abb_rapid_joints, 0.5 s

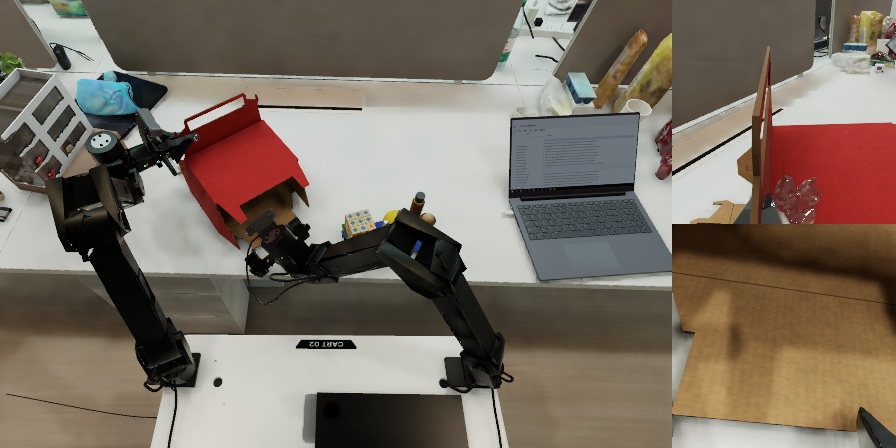R joints 63 125 70 17 23 6, 304 152 15, 66 47 -59, 65 -74 14, 90. L joints 23 119 67 55 77 1, 489 330 179, 58 -81 0, -81 -58 -5, 3. Camera -177 4 869, 53 -1 -85, 0 -100 2
T_ROB_R: MoveAbsJ [62.9,125.3,70.5,16.8,22.8,5.9], vmax, fine, tool0;
T_ROB_R: g_MoveTo 89.6;
T_ROB_L: MoveAbsJ [23.2,118.6,66.5,55.0,77.0,1.5], vmax, fine, tool0;
T_ROB_L: g_MoveTo 3.0;

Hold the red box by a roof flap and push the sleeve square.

T_ROB_R: MoveAbsJ [62.7,125.1,70.2,16.3,23.9,5.9], vmax, fine, tool0;
T_ROB_L: MoveAbsJ [23.2,118.5,66.4,55.4,77.1,1.1], vmax, fine, tool0;
T_ROB_L: g_MoveTo 0.0;
